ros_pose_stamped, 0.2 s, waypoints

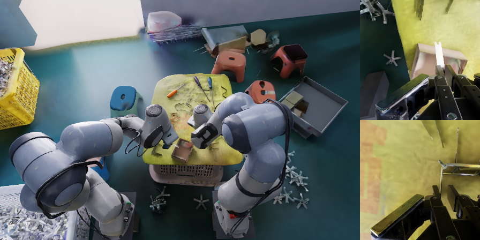R 374 -189 19, -2 -15 -99, -99 -11 4, 18. L 300 18 158, 5 -15 -99, 98 -17 8, 10. Camera -190 -26 1188, 52 -1 -85, -2 -100 0
right_pose: {position: {x: 0.3738, y: -0.1892, z: 0.0194}, orientation: {x: 0.744, y: -0.664, z: 0.042, w: 0.065}}
right_gripper: {position: 0.0185}
left_pose: {position: {x: 0.3001, y: 0.0181, z: 0.1583}, orientation: {x: 0.764, y: 0.640, z: -0.026, w: 0.074}}
left_gripper: {position: 0.0101}

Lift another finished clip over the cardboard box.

right_pose: {position: {x: 0.3753, y: -0.1881, z: 0.0173}, orientation: {x: 0.743, y: -0.665, z: 0.042, w: 0.063}}
right_gripper: {position: 0.0189}
left_pose: {position: {x: 0.3001, y: 0.0181, z: 0.1583}, orientation: {x: 0.765, y: 0.640, z: -0.026, w: 0.074}}
left_gripper: {position: 0.0070}
